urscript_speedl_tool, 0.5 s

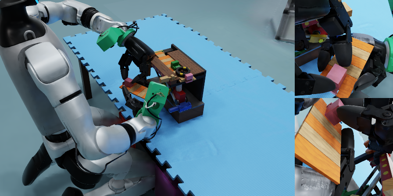R -49 508 711, -76 -33 56, 58 5 81, 48, tips 3 57 128, 0 114 121, -42 46 51. L -53 494 715, -33 84 -42, -81 -2 58, 23, tips -5 -73 128, -6 -103 123, -46 -48 60. Camera 655, 0 62 79, 100 0 0

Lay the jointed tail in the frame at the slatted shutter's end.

speedl(in_tool([0.007, 0.002, -0.025, -0.07, -0.02, -0.04]), a=5) # right
rq_move(255) # right
set_thumb([0.000, 0.000, 0.000]) # right
set_index([0.000, 0.000, 0.000]) # right
set_middle([0.000, 0.000, 0.000]) # right
speedl(in_tool([0.001, -0.016, -0.079, 0.03, -0.16, 0.06]), a=5) # left
rq_move(105) # left
set_thumb([-0.004, 0.023, 0.004]) # left
set_index([-0.005, -0.018, 0.004]) # left
set_middle([0.000, 0.000, 0.000]) # left
